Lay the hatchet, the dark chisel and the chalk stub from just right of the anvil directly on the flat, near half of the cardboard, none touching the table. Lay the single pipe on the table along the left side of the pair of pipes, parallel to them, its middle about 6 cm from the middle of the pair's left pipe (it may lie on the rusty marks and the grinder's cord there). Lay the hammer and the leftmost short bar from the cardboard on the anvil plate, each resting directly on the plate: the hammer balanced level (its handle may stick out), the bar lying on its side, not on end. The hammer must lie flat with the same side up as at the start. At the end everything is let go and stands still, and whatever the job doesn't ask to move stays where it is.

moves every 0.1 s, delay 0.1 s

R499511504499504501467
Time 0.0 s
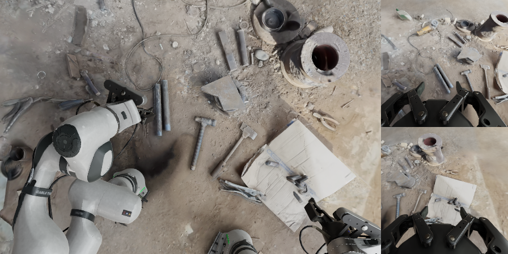C584 R617700203522588541588500453089e534648078 L460700291525588540588497452089e406647150

R498522508497508502467
R497540516494516503469
R498548519493522504479
R497552521493525505489
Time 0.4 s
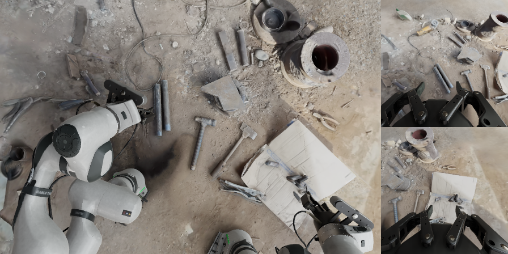C584 R615714208525592529576500435058e536640089 L460700291525588540588497452089e406647150

R497549521493526506500
R496547520494526507500
R496546521494527508500
R497547520496527509500
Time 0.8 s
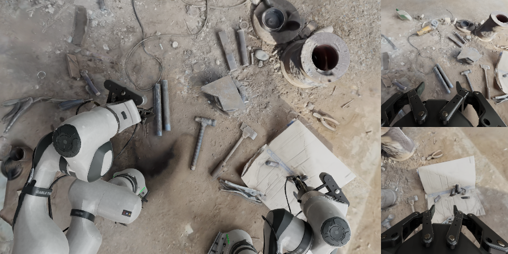C584 R613736216522597511544500410056e542627114 L460700291525588540588497452089e406647150

R496546520496526509500
R496548521498526510500
R495550522498526510500
R496550522500524509500
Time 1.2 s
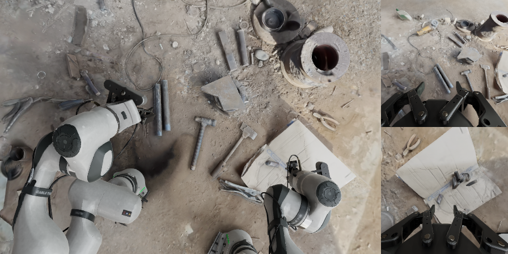C584 R611756223509600500505500400056e558622138 L460700291525588540588497452089e406647150

R496549521500522508500
R497536515501515505500
R498525512501509503500
R500509505501504501500
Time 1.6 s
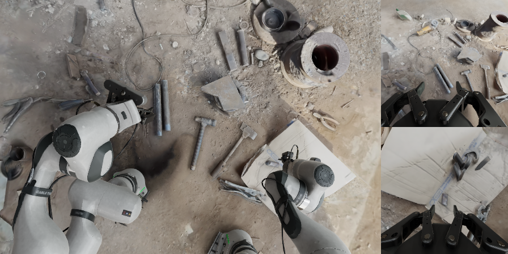C584 R610773230500600500480500402056e573625153 L460700291525588540588497452089e406647150

R500502501
hold
hold
hold
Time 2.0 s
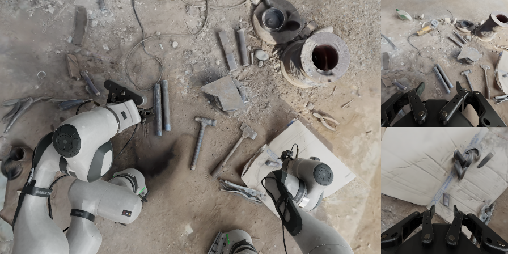C584 R610773231500600500480500402056e576626155 L460700291525588540588497452089e406647150

hold
R499514499499501500500
R498528498500503500500
R499543500500503500500
R500546501501503500500
R501534502500502499460
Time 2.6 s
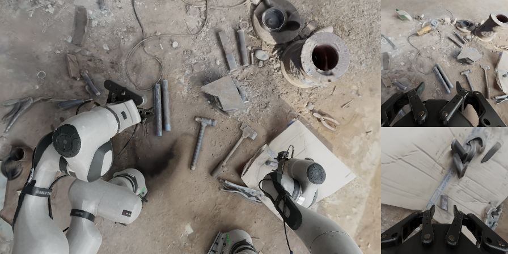C584 R609790229499600500476500403055e584630162 L460700291525588540588497452089e406647150

R501522502500500499460
R501507501500500499460
R501502502500500500460
R500501501500500500467
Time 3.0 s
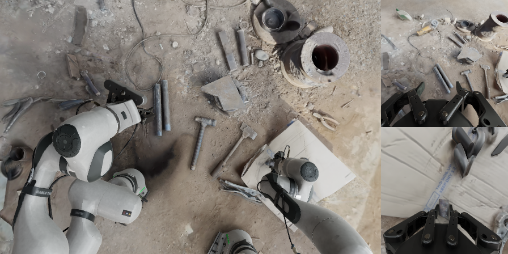C584 R609793230500600500476500403027e588633167 L460700291525588540588497452089e406647150

R500501500500500500473
R500501501500500500473
R500501501500500500473
R500491501
R500481501
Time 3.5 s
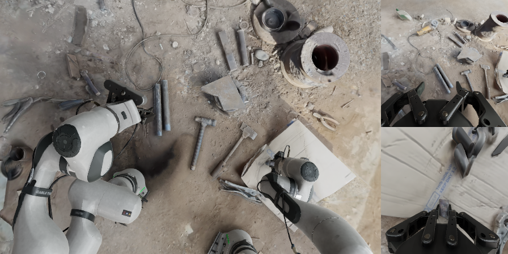C584 R609791230500600500476500403027e585631164 L460700291525588540588497452089e406647150

R498464503
R495455504
R492463506
R493474506
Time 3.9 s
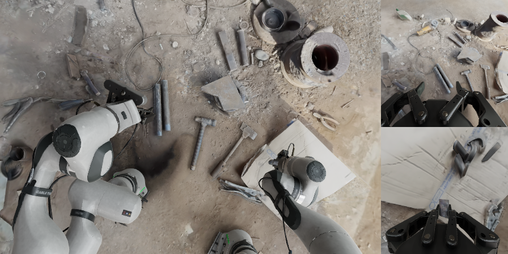C584 R607777232500600500476500403027e579628159 L460700291525588540588497452089e406647150

R497490504
R500496501
hold
hold
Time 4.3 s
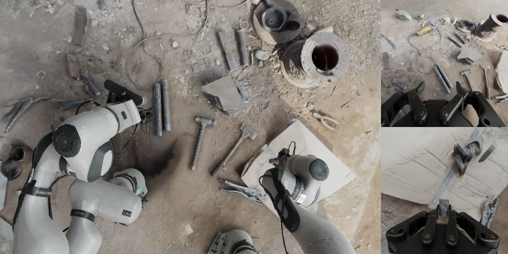C584 R607775233500600499476499403027e575626156 L460700291525588540588497452089e406647150

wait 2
R494492509501498499490
R487486519500496499490
R476475533500492499490
R471470540499489499490
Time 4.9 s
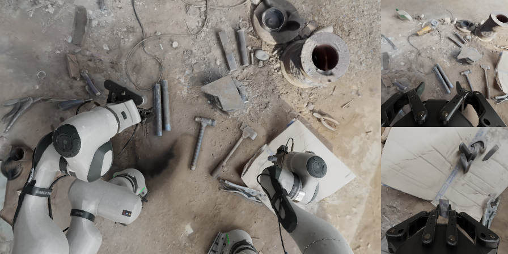C584 R600767243501600501485501401027e573626156 L460700291525588540588497452089e406647150

R469467546499487498490
R468469547499487498490
R468474550499486498490
R467479551499485498490
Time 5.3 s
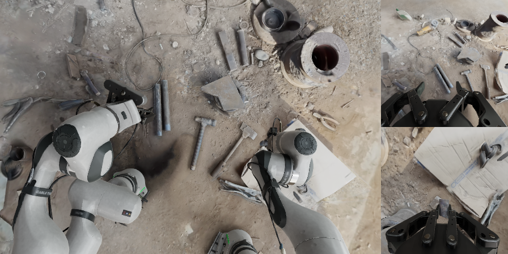C584 R586755264504600501507501400027e572628162 L460700291525588540588497452089e406647150

R466484553500485498490
R466486554500485498490
R465493554500486498490
R465498556500487498490
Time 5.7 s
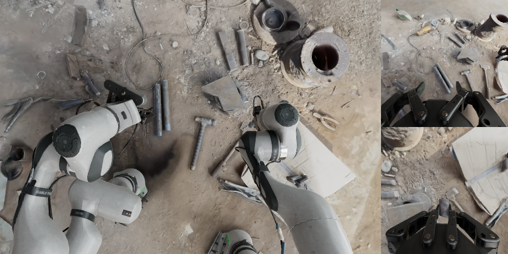C584 R570750286506600503529502404027e574635175 L460700291525588540588497452089e406647150

R467512553500488498490
R470522550500489498490
R481530535500494498490
R490531521500498499490
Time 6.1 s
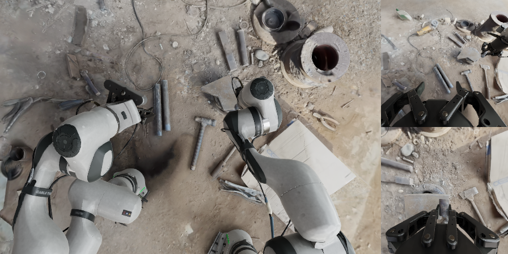C584 R559760303507600504541501409027e574645189 L460700291525588540588497452089e406647150

R499522508
R499515506
R500507502500500499514
R499502501500500499514
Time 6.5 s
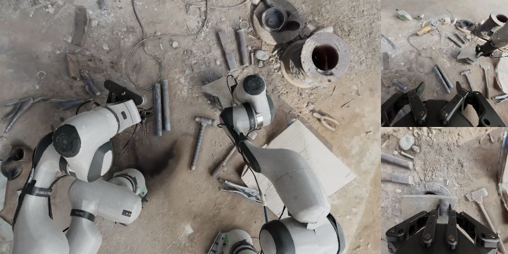C584 R558765305507600504542501409027e574650193 L460700291525588540588497452089e406647150

R500501501500500499514
R501501501500500499507
R501502500
hold
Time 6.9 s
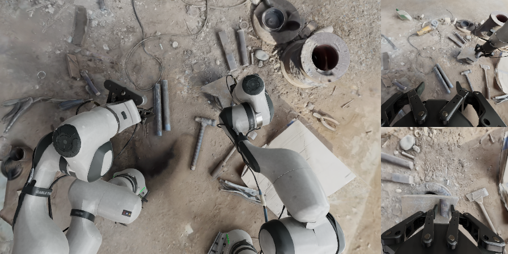C584 R558765305507600504542501409042e574650194 L460700291525588540588497452089e406647150

hold
hold
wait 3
R500487500
R500474500
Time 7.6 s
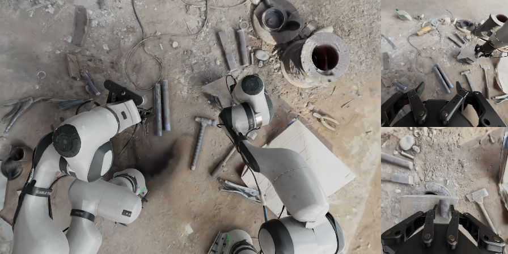C584 R558764305508600505542501409042e575650193 L460700291525588540588497452089e406647150

R519463502497504507500
R537464506494507513500
R559481514493509518500
R559496517493510519500
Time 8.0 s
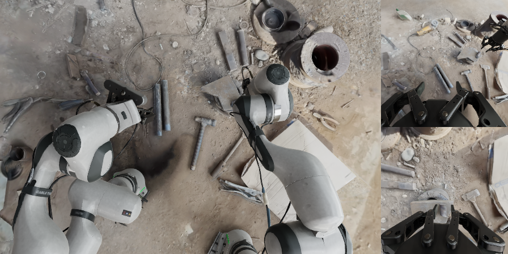C584 R574750308493600498532501405042e581653193 L460700291525588540588497452089e406647150

R548520518494510520495
R544531517495510520495
R516550511496509518500
R493559506497507516500
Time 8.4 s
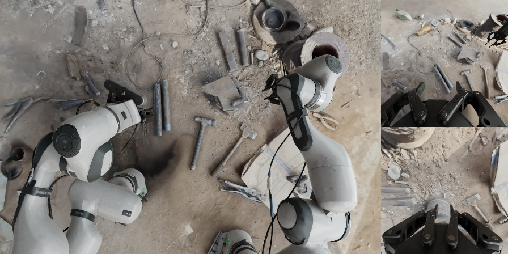C584 R592764313465593494516499401036e592671201 L460700291525588540588497452089e406647150

R475557501499504508500
R476551500
R480535498
R486526499
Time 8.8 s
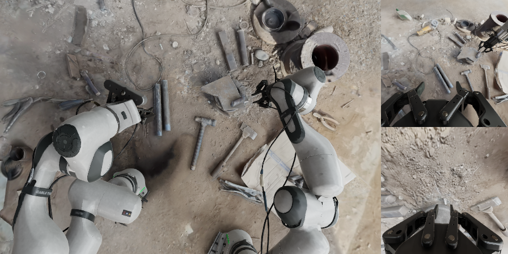C584 R581787312459591493513499401036e594683205 L460700291525588540588497452089e406647150

R496510501
hold
R500497501
R500498500
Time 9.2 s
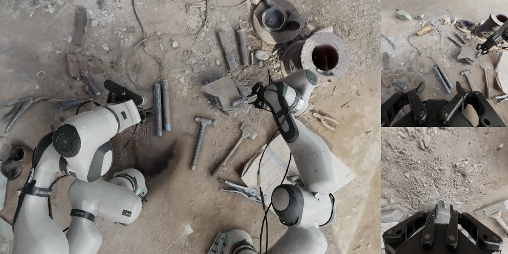C584 R580790313459591494513499401036e593684205 L460700291525588540588497452089e406647150

hold
hold
hold
hold
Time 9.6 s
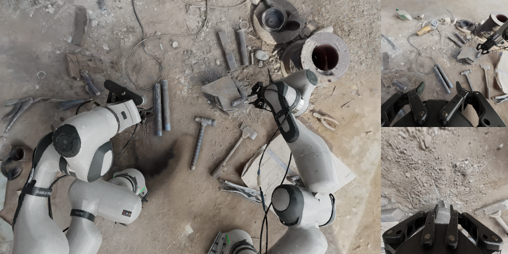C584 R580790312458591494513499401036e593684205 L460700291525588540588497452089e406647150

hold
R498502499
R497504498
R497505499
R497505499500501500500
R497505499
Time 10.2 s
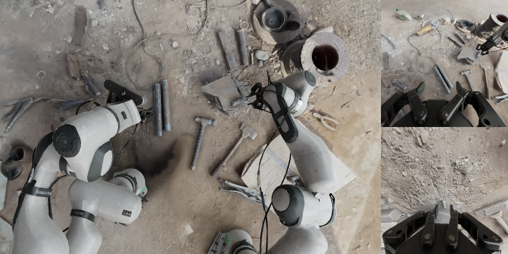C584 R579792311458591494513499401036e593683205 L460700291525588540588497452089e406647150

R497505499501502500500
R497505500
R497506499
R497505500
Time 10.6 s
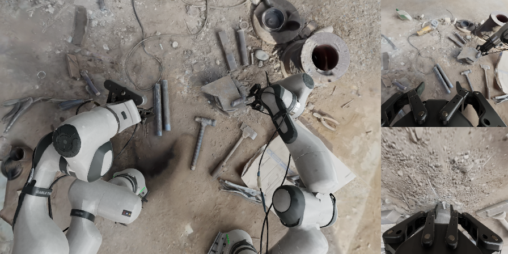C584 R578794311458591495511500401036e593683205 L460700291525588540588497452089e406647150

R498505501
R498505501
R498506501
R499506502
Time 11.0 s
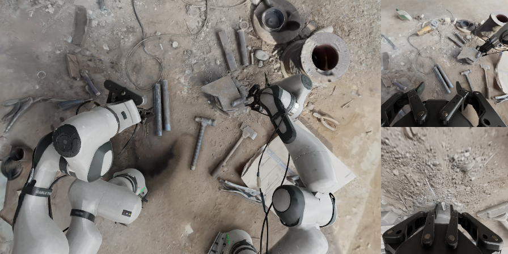C584 R577795311458591495511500401036e593683205 L460700291525588540588497452089e406647150

R500505502
R500506502
R500508502
R500500500
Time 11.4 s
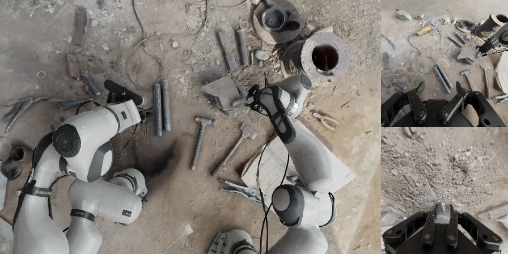C584 R577795311458590495511500401036e593684205 L460700291525588540588497452089e406647150

hold
hold
hold
R500500501500500500464
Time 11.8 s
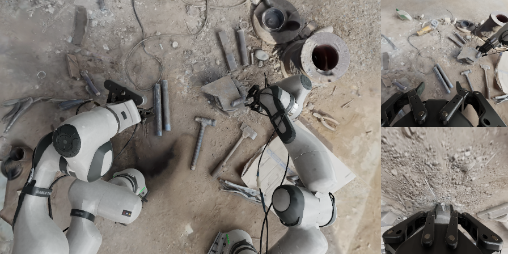C584 R577795311458591495511500401035e593683205 L460700291525588540588497452089e406647150

R500499501500500500464
R500499501500500500467
R500499500500500500476
R500500500500500500486
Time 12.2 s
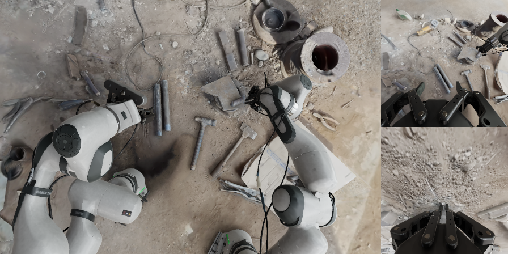C584 R577795311458591496511500401008e593683205 L460700291525588540588497452089e406647150

R500500500500500500492
R500500500500500500492
R500500500500500500492
R504491500
R508481500
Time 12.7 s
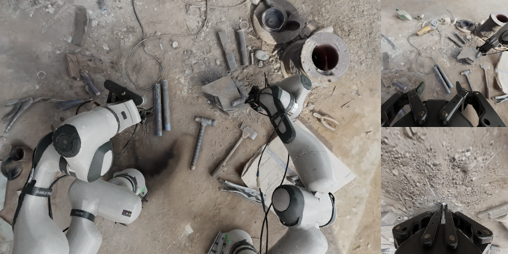C584 R578793311458591496511500401008e594681204 L460700291525588540588497452089e406647150

R516467497
R520461494
R518469491
R513479490
